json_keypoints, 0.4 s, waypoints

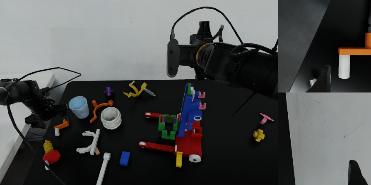R 450 -126 350, 89 -7 -44, 44 1 90, 32. L 404 380 72, 17 3 -98, 39 -92 4, 78. Camera 20 25 635, 68 3 -73, -1 -100 -4
{"right": {"points": [342.9, -117.1, 402.9, 438.7, -125.9, 326.6, 461.7, -125.5, 373.1]}, "left": {"points": [383.4, 376.1, 190.6, 423.6, 334.8, 74.5, 385.1, 424.5, 70.4]}}

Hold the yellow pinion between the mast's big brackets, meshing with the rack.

{"right": {"points": [380.9, -223.2, 400.1, 469.6, -243.6, 317.8, 489.5, -264.3, 360.5]}, "left": {"points": [383.2, 376.1, 190.7, 423.6, 334.4, 74.7, 384.8, 425.0, 70.5]}}
